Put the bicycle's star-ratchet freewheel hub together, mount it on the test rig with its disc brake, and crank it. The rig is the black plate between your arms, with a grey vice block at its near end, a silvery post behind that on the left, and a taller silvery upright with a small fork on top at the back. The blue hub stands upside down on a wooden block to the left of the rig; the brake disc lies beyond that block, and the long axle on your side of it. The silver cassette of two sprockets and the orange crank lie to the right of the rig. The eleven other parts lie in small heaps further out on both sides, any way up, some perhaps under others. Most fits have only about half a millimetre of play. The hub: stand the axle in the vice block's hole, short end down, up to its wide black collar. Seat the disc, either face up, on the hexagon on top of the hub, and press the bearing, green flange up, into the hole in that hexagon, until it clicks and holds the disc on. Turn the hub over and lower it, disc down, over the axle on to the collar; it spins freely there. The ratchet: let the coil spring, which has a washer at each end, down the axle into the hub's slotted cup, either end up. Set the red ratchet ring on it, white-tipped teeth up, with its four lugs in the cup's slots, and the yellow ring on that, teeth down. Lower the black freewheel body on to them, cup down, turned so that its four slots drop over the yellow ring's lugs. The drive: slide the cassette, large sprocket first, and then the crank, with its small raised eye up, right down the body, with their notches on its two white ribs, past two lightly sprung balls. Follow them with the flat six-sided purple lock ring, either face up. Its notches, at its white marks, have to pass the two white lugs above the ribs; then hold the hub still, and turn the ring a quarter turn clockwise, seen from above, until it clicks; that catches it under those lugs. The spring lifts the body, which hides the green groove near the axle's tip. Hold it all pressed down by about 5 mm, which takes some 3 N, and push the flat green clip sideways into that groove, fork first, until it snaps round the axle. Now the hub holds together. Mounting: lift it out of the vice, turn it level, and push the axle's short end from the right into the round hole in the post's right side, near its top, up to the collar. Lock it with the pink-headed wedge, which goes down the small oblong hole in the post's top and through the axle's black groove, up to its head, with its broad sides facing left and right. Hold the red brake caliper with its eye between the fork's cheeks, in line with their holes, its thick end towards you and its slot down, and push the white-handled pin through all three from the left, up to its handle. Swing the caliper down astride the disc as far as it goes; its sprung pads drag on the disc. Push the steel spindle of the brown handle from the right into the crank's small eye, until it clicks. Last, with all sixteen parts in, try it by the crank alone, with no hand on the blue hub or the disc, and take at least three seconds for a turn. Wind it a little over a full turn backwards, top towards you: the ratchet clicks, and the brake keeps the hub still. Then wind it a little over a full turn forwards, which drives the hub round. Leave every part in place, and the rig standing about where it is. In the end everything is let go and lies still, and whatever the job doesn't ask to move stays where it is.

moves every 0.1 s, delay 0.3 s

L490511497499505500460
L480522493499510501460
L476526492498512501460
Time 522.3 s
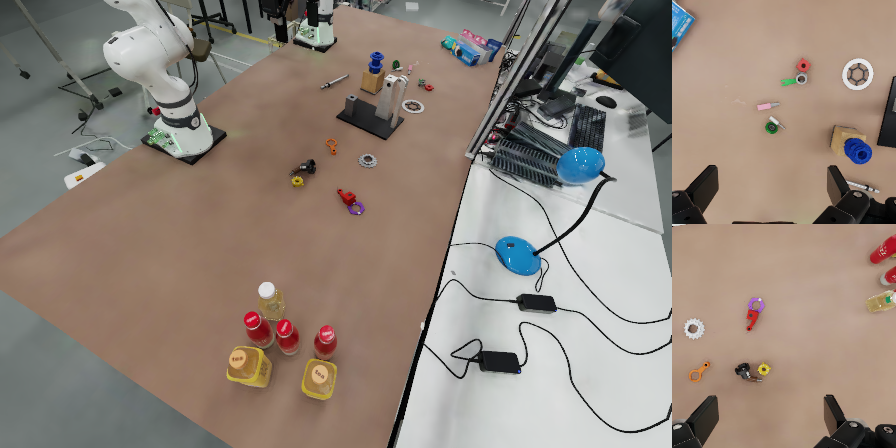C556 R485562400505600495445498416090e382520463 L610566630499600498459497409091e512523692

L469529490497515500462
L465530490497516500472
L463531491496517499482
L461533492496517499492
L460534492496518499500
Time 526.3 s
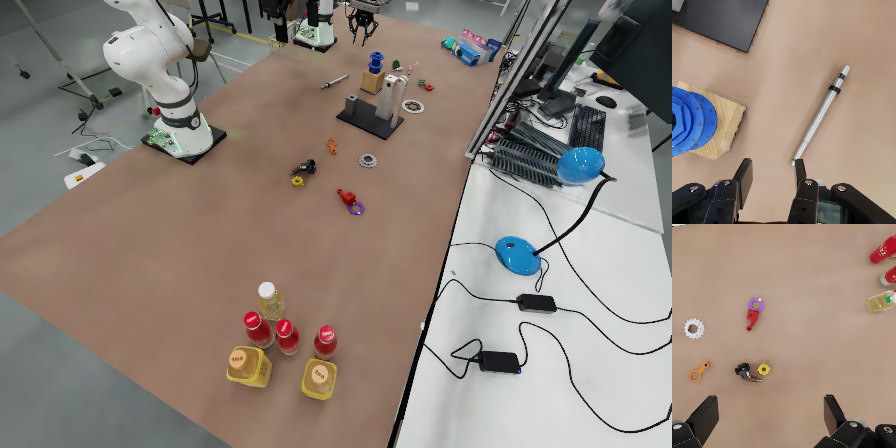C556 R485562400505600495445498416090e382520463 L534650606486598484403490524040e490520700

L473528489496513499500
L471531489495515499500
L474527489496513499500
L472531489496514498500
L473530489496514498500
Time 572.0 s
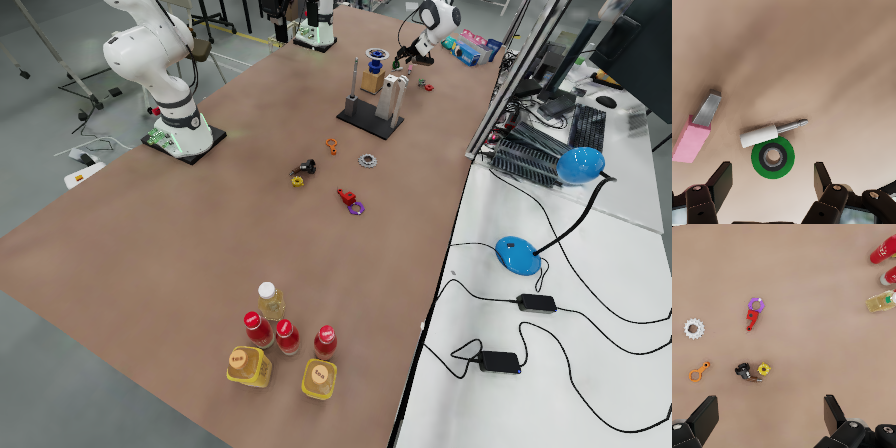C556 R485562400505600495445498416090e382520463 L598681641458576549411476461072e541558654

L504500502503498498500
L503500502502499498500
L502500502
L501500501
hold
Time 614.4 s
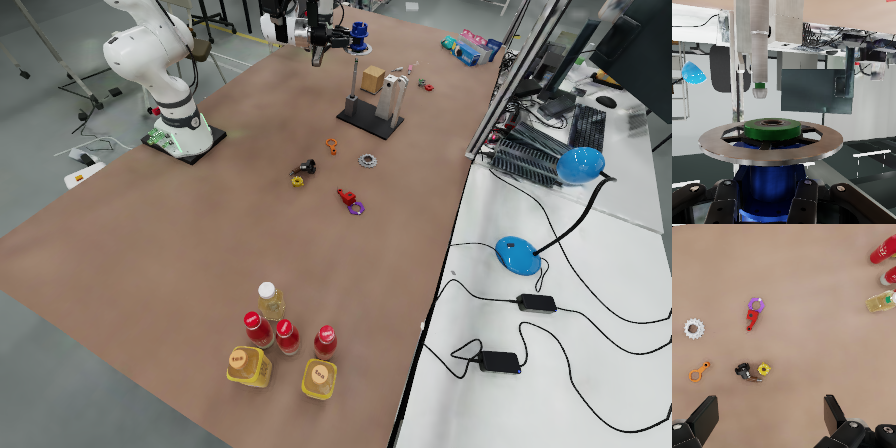C556 R485562400505600495445498416090e382520463 L530614534599499489511502599039e483550640

L500508490503502501490
L500507491503502501490
L501506493
L501503496
L502501498
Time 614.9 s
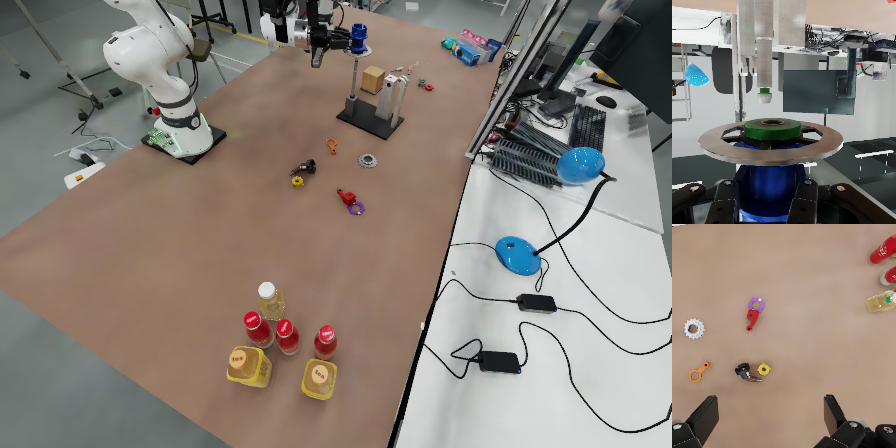C556 R485562400505600495445498416090e382520463 L529615533599499488512501599039e483551639

L502500500
L502499501
L502499501
L502499501
hold
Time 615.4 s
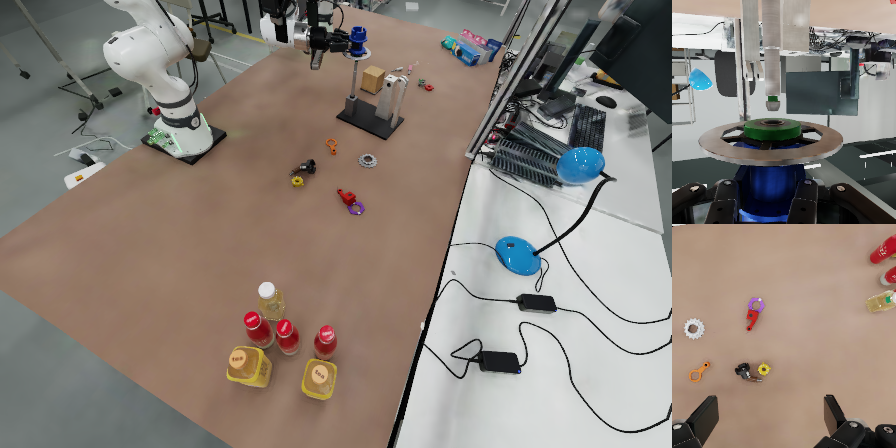C556 R485562400505600495445498416090e382520463 L529616531599500487513499599039e483552638

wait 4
L499503501
L499506501498500500490
L499506501
L499509502
L499511502
L499514502
L499515502
L500513501
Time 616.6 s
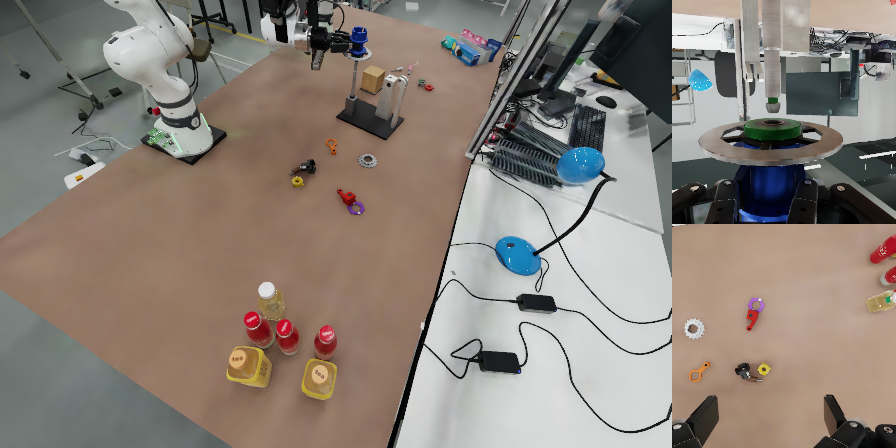C556 R485562400505600495445498416090e382520463 L530617531599500487513499599039e483552638

L500510501
L500506501
L500504501
L500504501
L500504501
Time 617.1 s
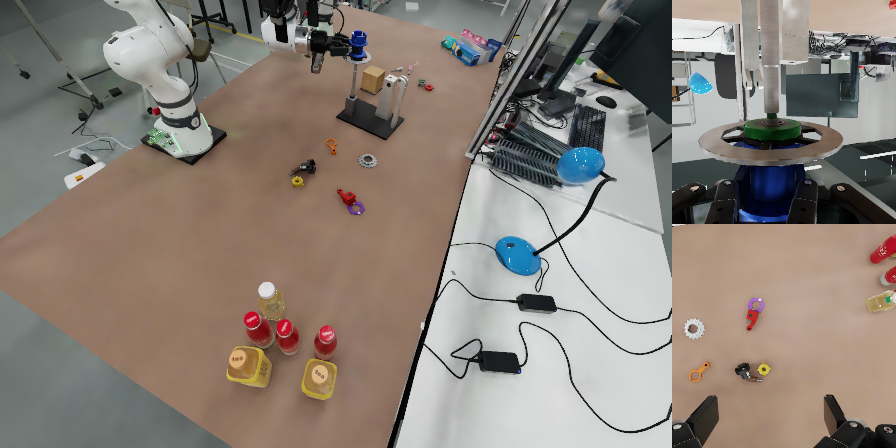C556 R485562400505600495445498416090e382520463 L530620531599500487513499599039e483554637

L500503500
hold
hold
hold
L499498500
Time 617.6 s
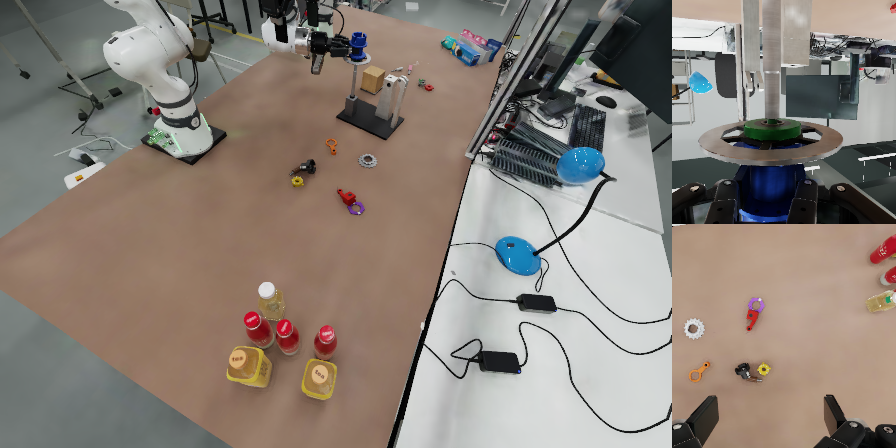C556 R485562400505600495445498416090e382520463 L530621532599500487513501599039e483554637

L499498500
L499498500
L499499500
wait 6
L500511501
L500522501
L500532501
L500538500
L500540499
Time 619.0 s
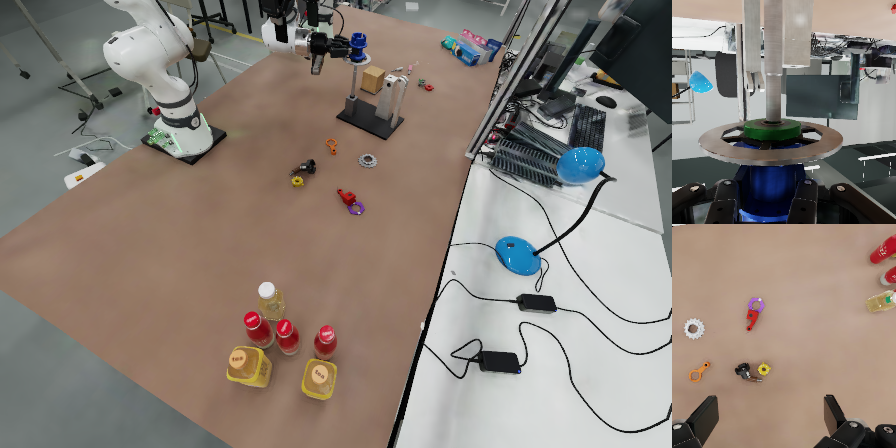C556 R485562400505600495445498416090e382520463 L530622531599500487513501599039e483555636

L500540498
L500539498
L500538498
L500537498
L500534498
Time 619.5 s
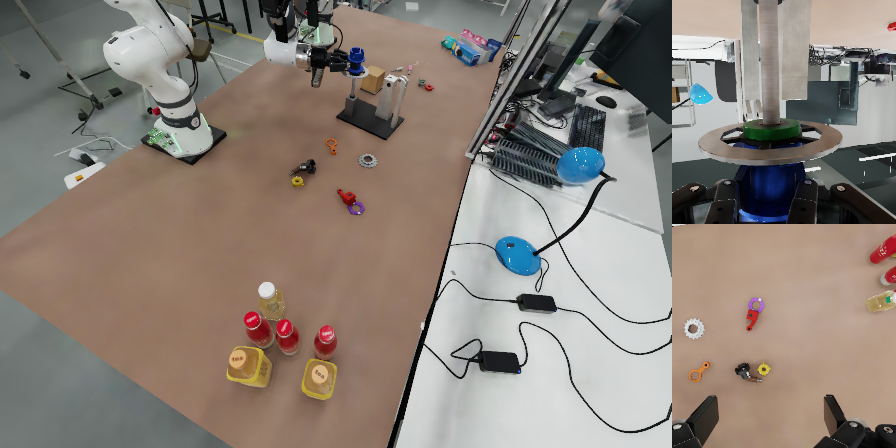C556 R485562400505600495445498416090e382520463 L530635532599500487513500599039e482562632

L500527498
L500523498
L500519498
L500517499
L500514499
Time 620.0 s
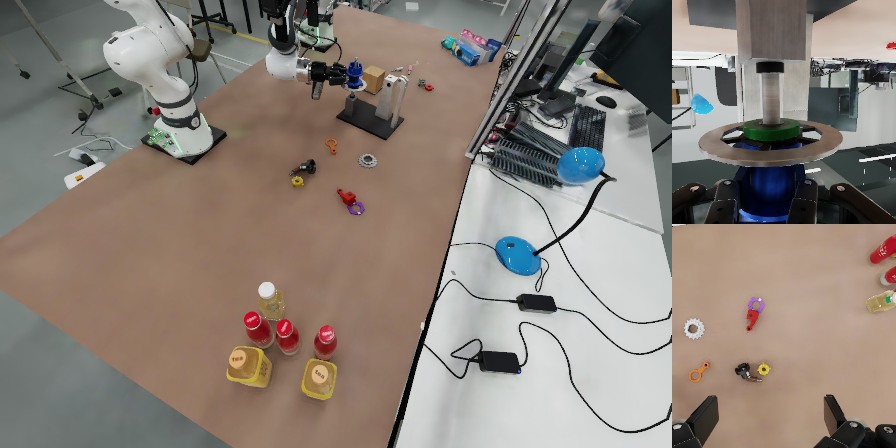C556 R485562400505600495445498416090e382520463 L530648532599499487513500599039e481570628

L500513499
L500510499
L500510499
L500510499
L500510500
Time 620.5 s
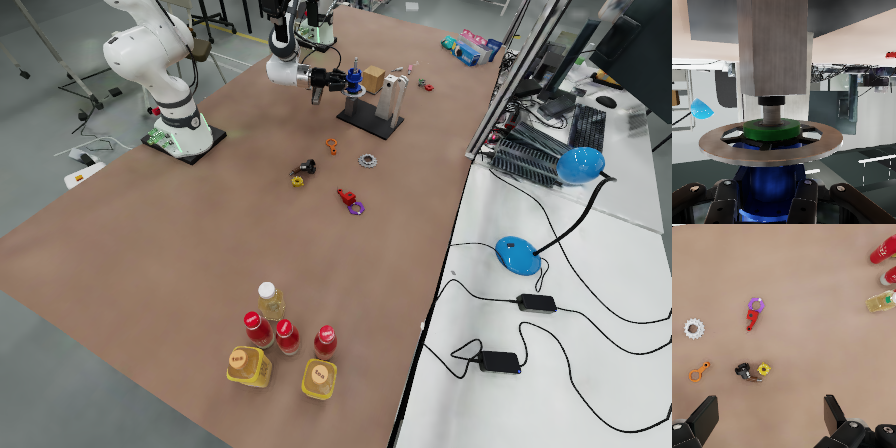C556 R485562400505600495445498416090e382520463 L529653532599499488512500599039e481574627

L500508500
L500505500
L500503499
hold
hold
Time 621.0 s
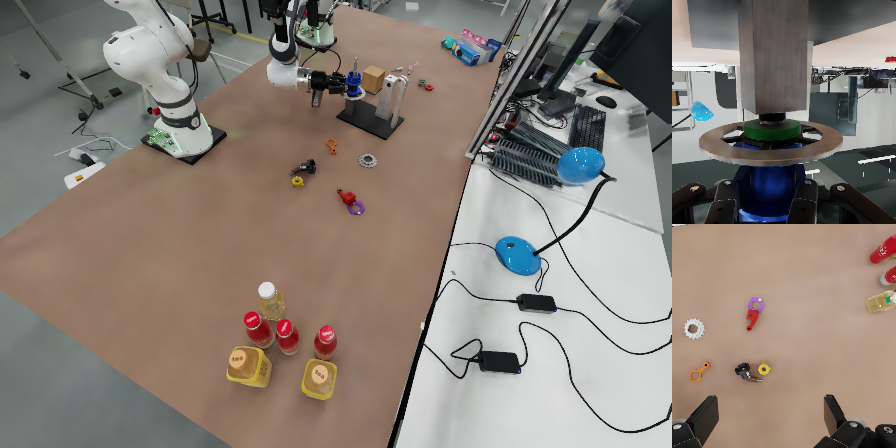C556 R485562400505600495445498416090e382520463 L529656532599499488512500599039e480576626

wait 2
L500502500499501501524
L500502500500501501524
L500502500500501501524
L500503501500500501516
L500503502501500501507
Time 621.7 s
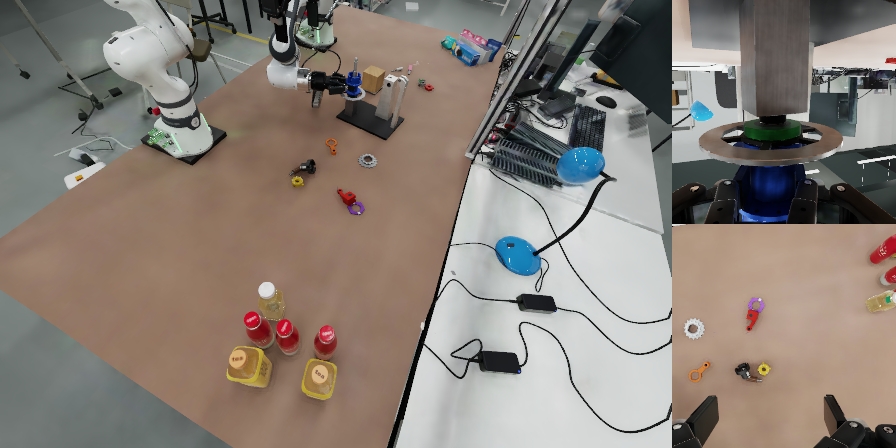C556 R485562400505600495445498416090e382520463 L529656531599499488512501599042e480576626

L500503502
L500503502
L501503502
L500503502
L501503502
L501503502
L501503502
L501502502
L486501504500500502500
L471500506
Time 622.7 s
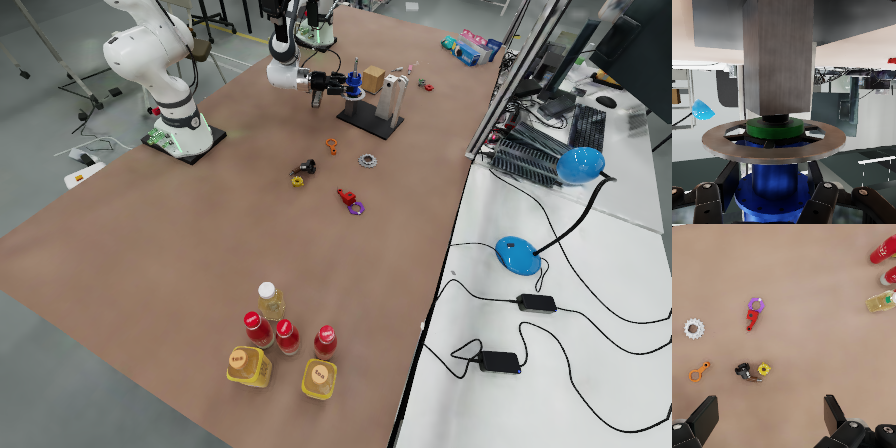C556 R485562400505600495445498416090e382520463 L529656531599499487513501599062e480576626

L457499509499500502500
L460497509
L468495522495498504500
L478494535491497508500
L489494536491497509500
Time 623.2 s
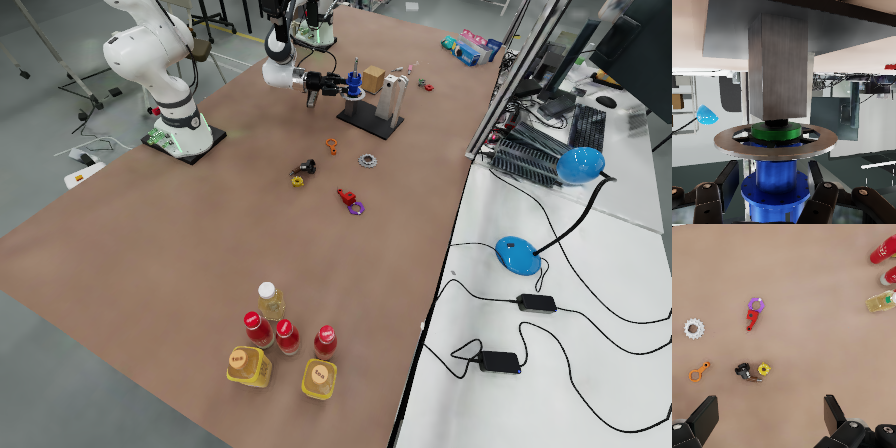C556 R485562400505600495445498416090e382520463 L523658532599502486514501599062e479576627

L501491543491498510500
L510492546490498511500
L513494542492499511500
L519495544491499512500
L522495545490499513500
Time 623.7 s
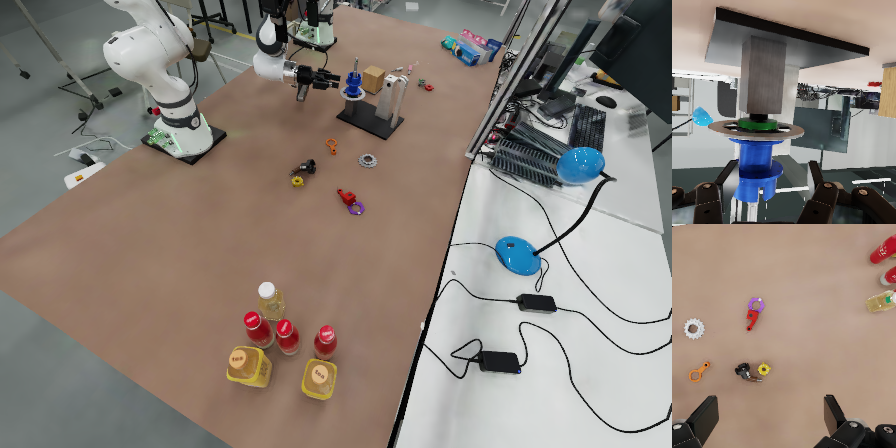C556 R485562400505600495445498416090e382520463 L515659541599508487512509599062e477569630

L521495543491498512500
L525494543491498513500
L528493542490498513500
L528493540490498513500
L531493539489497513500
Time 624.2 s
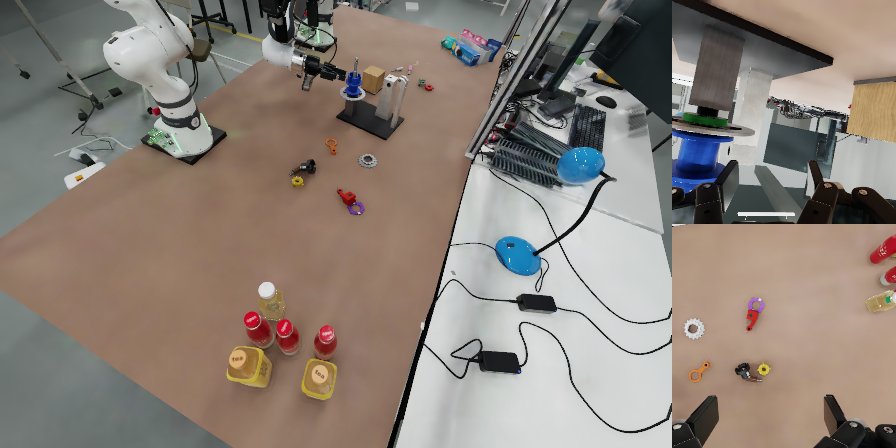C556 R485562400505600495445498416090e382520463 L522659555597520488508520598062e483555636

L533493537489497513500
L535492536489497513500
L526492526491498509500
L528491524491498509500
L530492523490498509500
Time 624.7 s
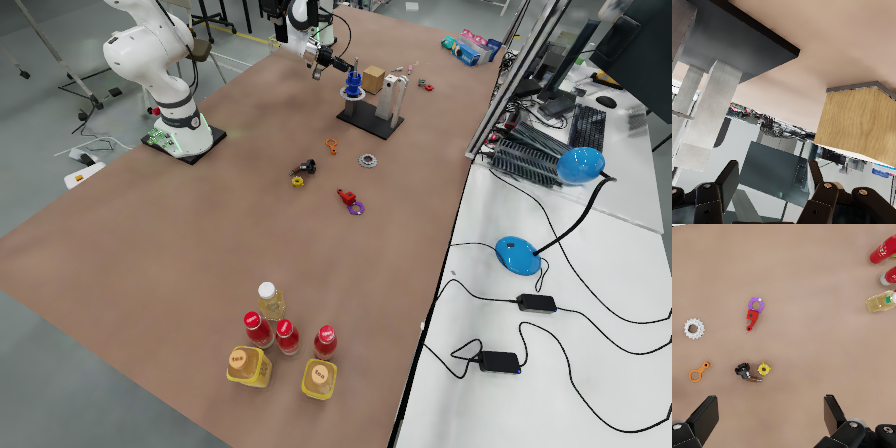C556 R485562400505600495445498416090e382520463 L534660568593534489500531595062e491543646

L535493525489498511500
L528492519491499508500
L530491520491498508500
L530491521491497509500
L528493519491498508500
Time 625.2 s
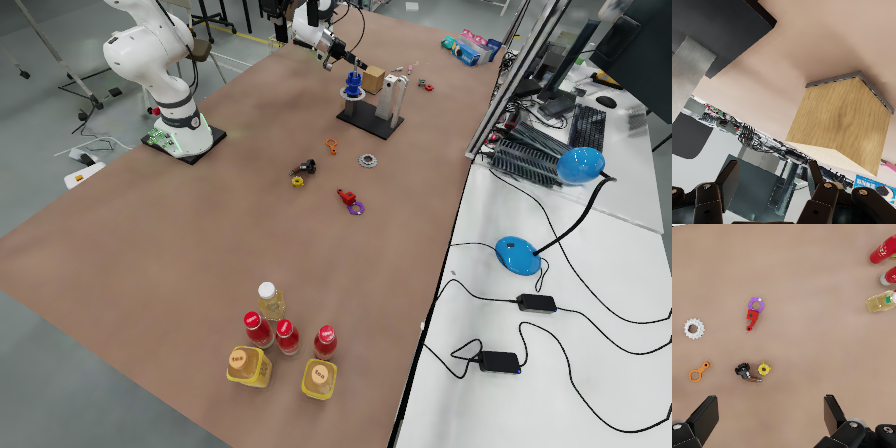C556 R485562400505600495445498416090e382520463 L546660577588546490490539592062e497535656

L533493521491497509500
L537494522490496509500
L533494519491496508500
L535495519491495509500
L537497519491495510500
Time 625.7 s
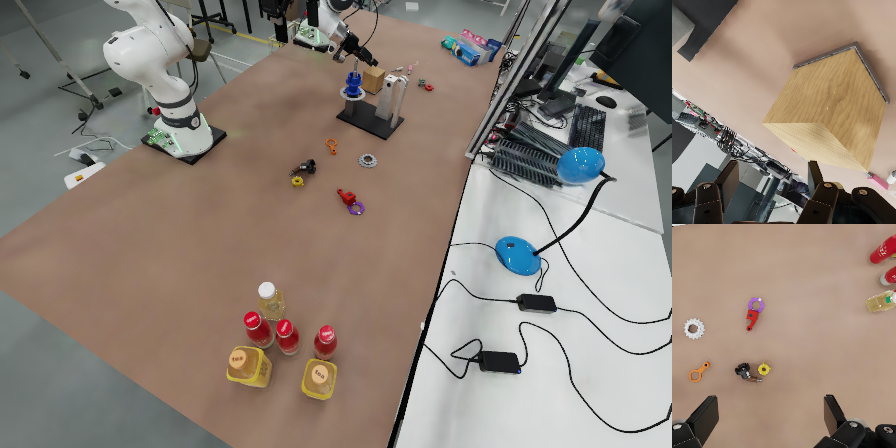C556 R485562400505600495445498416090e382520463 L557660585583555490481544588062e502530665

L531497515492496508500
L535499515492495508500
L537501514492495509500
L532501510492496507500
L537502509492495508500
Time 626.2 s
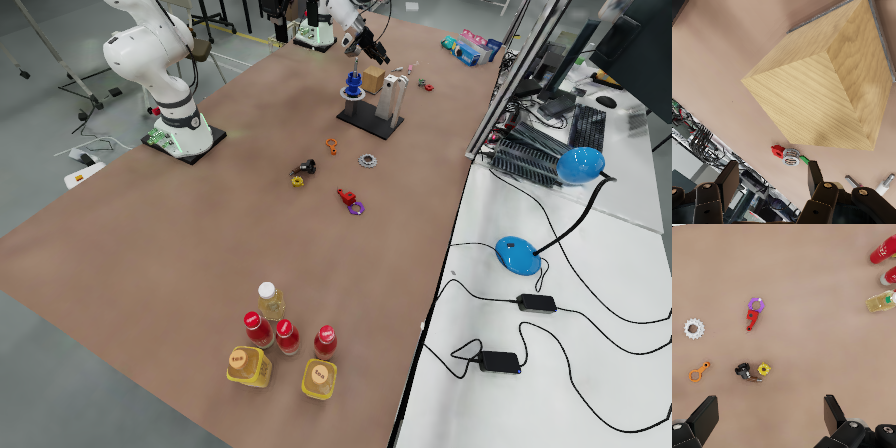C556 R485562400505600495445498416090e382520463 L571661593575565491469548582062e506527671

L541504507492494508500
L541504504492494508500
L546508503493493509500
L549513501494493509500
L551517501495493510500
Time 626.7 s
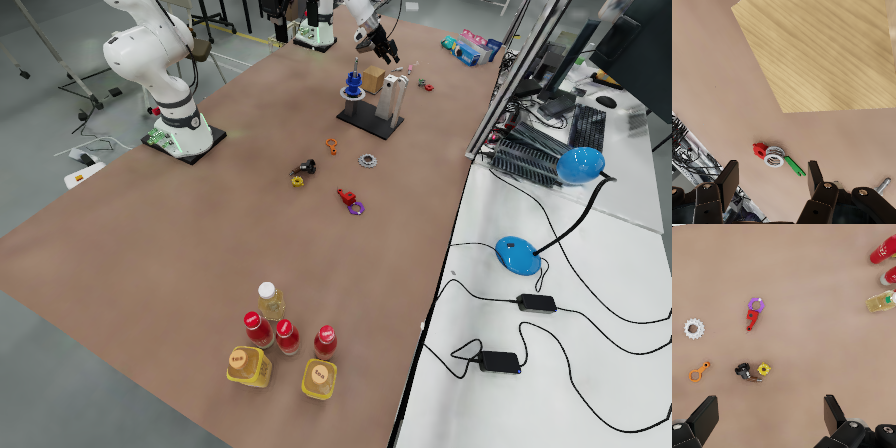C556 R485562400505600495445498416090e382520463 L582664600567573491456550575062e511527674

L541516498496495508500
L542518498496495509500
L543519497496494509500
L546519498496493510500
L543517498497494508500
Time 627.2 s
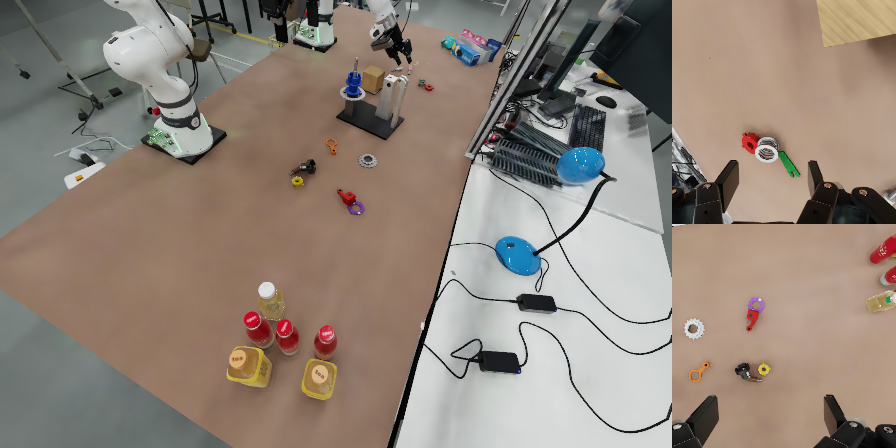C556 R485562400505600495445498416090e382520463 L597666604559580491443549566062e519530674

L538519497498496507500
L531519495498497505500
L524519493499498504500
L520517491499498503500
L517515491499498503500
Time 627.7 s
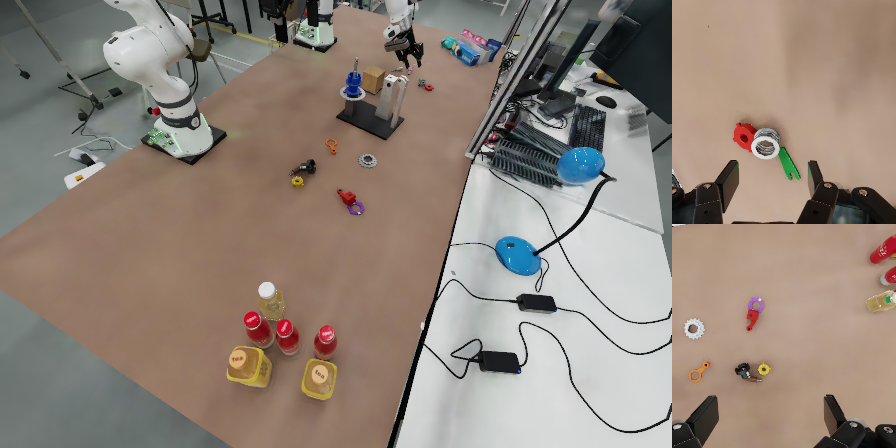C556 R485562400505600495445498416090e382520463 L610671606550586492433544559062e527534671

L516513491e519514498
L515512493499499502500
L515511494
L515511495500499502500
L514510494
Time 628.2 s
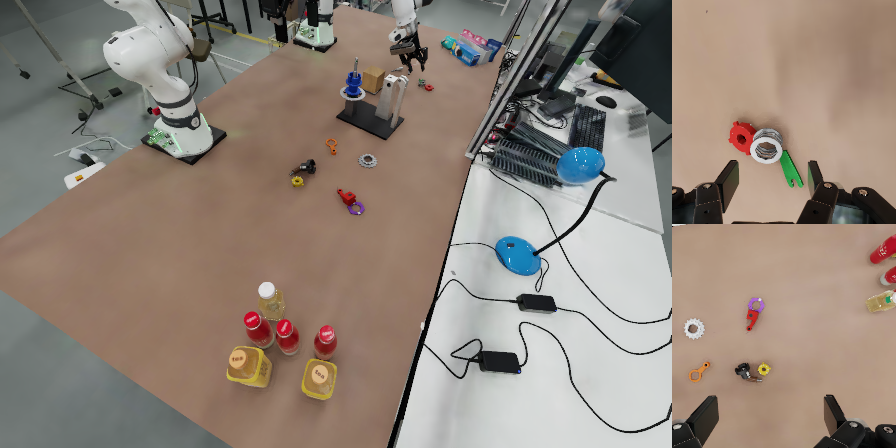C556 R485562400505600495445498416090e382520463 L614676606546588492429542556062e532538670

L511508494
L509506494
L507505494
L506504494
L506504494
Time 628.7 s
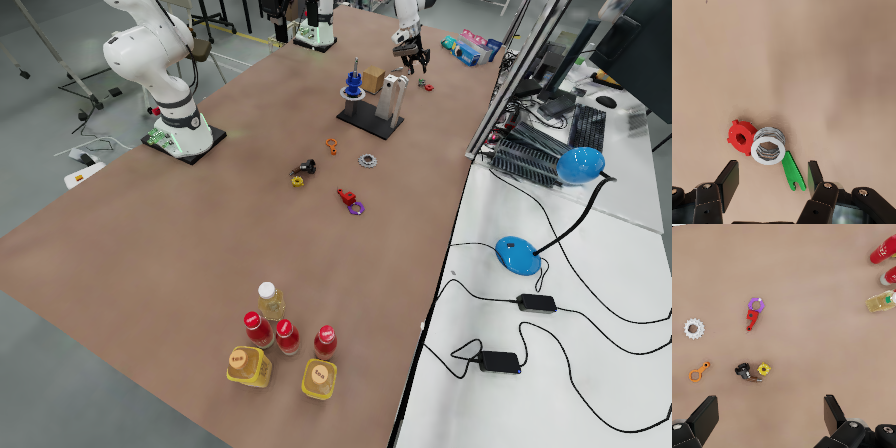C556 R485562400505600495445498416090e382520463 L617678606545589492428541555062e535540670

L506504494
L505504496
L504504498
L503503500
hold
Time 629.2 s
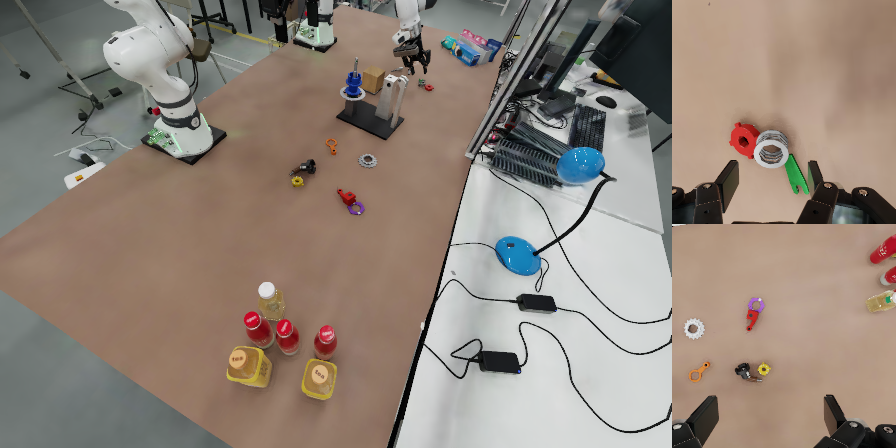C556 R485562400505600495445498416090e382520463 L618678605544589491428541555062e536541670

hold
L500498501
L499498501
L499498501
L499498501
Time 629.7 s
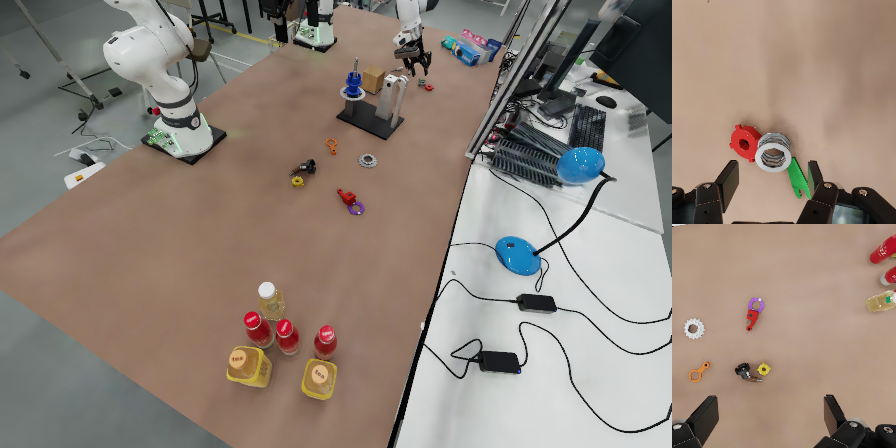C556 R485562400505600495445498416090e382520463 L619679604544589492428541555062e537542669

L499498501
L499498501
L499498501
L499498501
L501500502494497503500
L502502502488495507500
L504504502483494510500
L504507504480494512500
L504511504479494512500
L503512502479494512500
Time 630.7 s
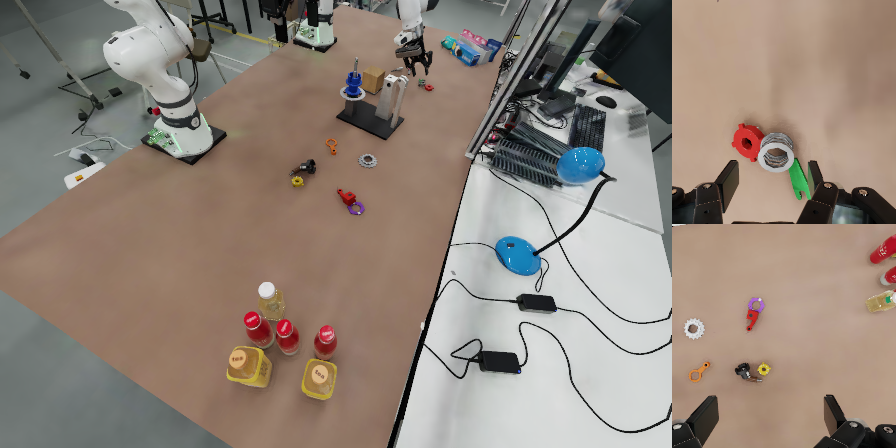C556 R485562400505600495445498416090e382520463 L620679604542590489424542551062e539542671

L502516497484496509500
L501518493489498506500
L500518489493500503500
L500516486496500501500
L503513485497500500500
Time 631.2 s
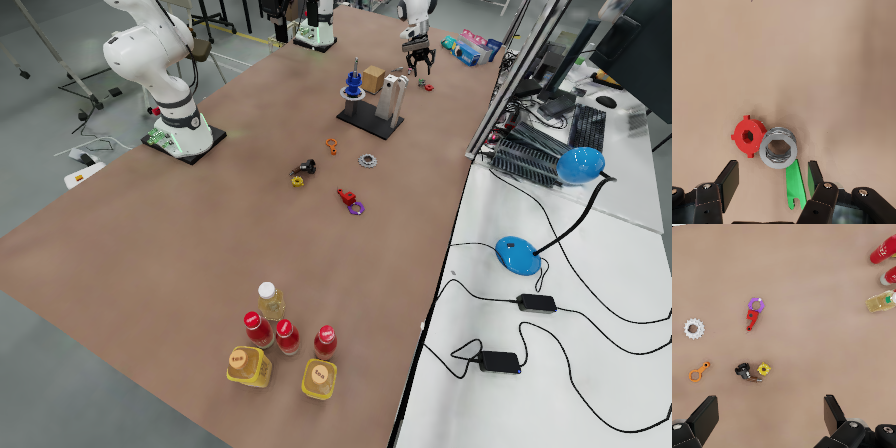C556 R485562400505600495445498416090e382520463 L623681607532591473416540536062e547545681

L505512487
L506511489
L507512491497499500500
L507512491497499500500
L506510492497499500500
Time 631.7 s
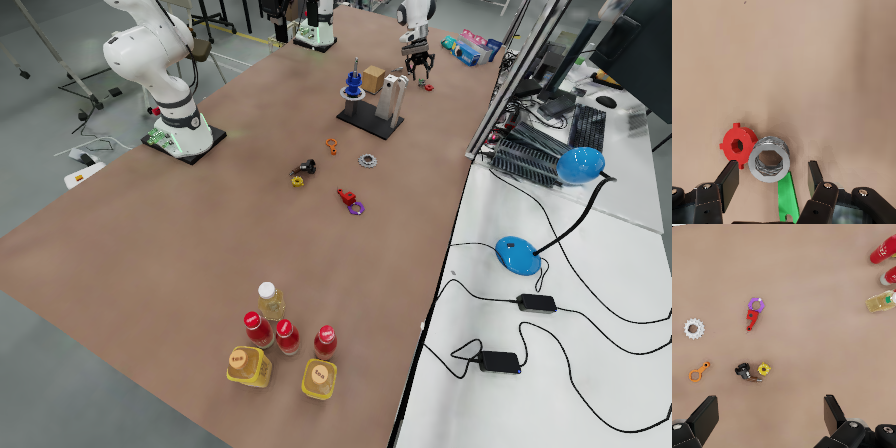C556 R485562400505600495445498416090e382520463 L622685605530591471415539536062e550548681

L505508493497499499500
L504506494497499499500
L504505494
L503504494498499500460
L503504494498499500460
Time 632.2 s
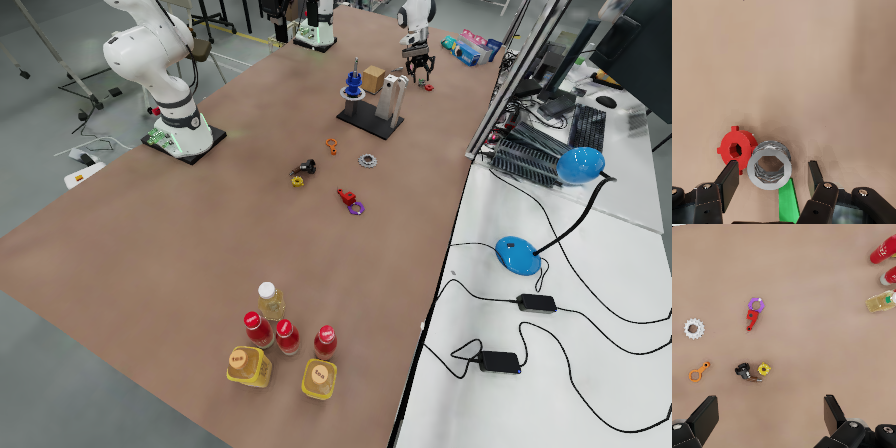C556 R485562400505600495445498416090e382520463 L623687604530591471415539535062e552550680

L503504495498499500460
L502504497498499500460
L501503498499499500461
L500502500500500500463
L499502501500500500463
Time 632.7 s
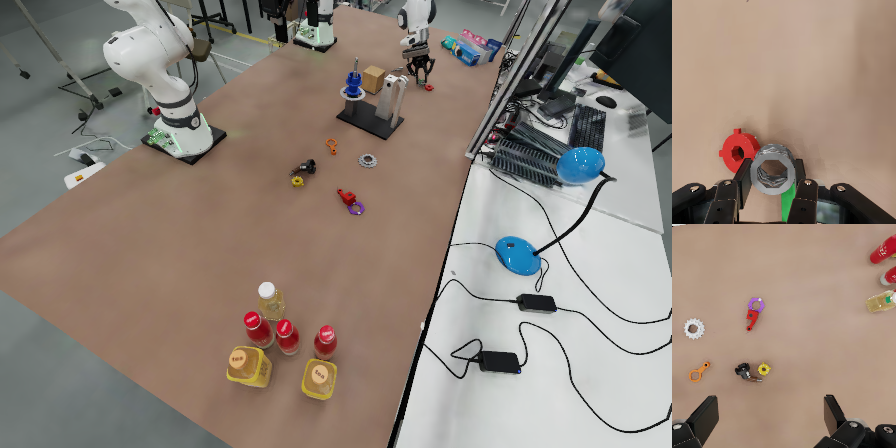C556 R485562400505600495445498416090e382520463 L624688603530590469415540535038e552551679

L499502501500500500463
L499502501
L499502501
L499501501
L499501501
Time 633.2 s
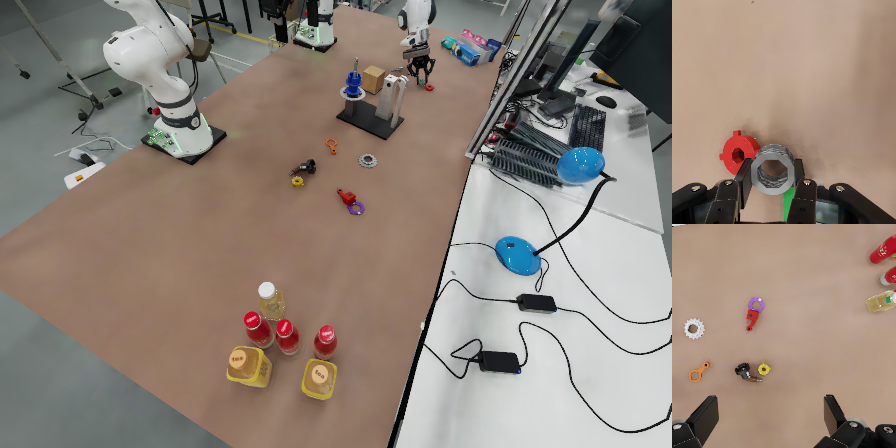C556 R485562400505600495445498416090e382520463 L624688602531590469415541533038e552552678

L499501502
L499501502
L499501502
L499501502
L499501502
